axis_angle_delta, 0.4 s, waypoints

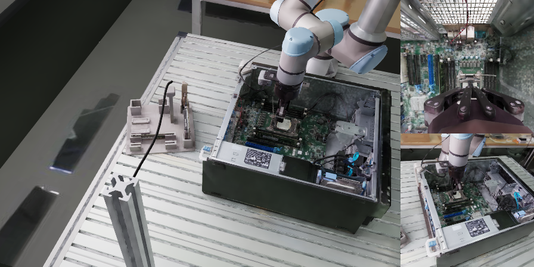R 332 -82 54, 0 0 -100, -100 0 0, 0. Camera 1239 -78 998, -62 -19 -76, -30 95 1

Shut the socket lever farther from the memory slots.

position: -1.0 -6.2 3.9; rotation: -0.91 -0.38 0.17 0.1; gripper: 0.0
